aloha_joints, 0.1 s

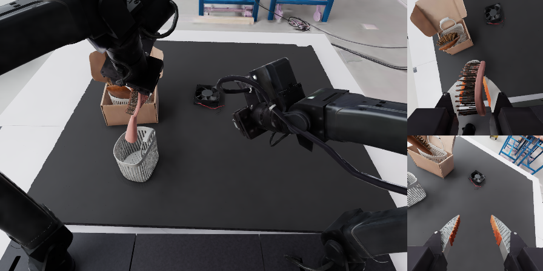R joints 42 66 43 -18 19 -4, 300 -121 203, 76 18 -62, 42 -87 26, 56. L joints -39 82 88 -70 -21 -18, 287 128 287, 53 3 -85, -25 -95 -19, 32. Camera -206 0 627, 71 -2 -70, -1 -100 2
[-0.673, 1.435, 1.530, -1.228, -0.371, -0.311, 0.35, 0.735, 1.150, 0.743, -0.314, 0.323, -0.075, 0.63]

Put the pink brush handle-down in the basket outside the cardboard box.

[-0.655, 1.420, 1.383, -1.112, -0.372, -0.293, 0.00, 0.735, 1.150, 0.743, -0.314, 0.323, -0.075, 0.64]
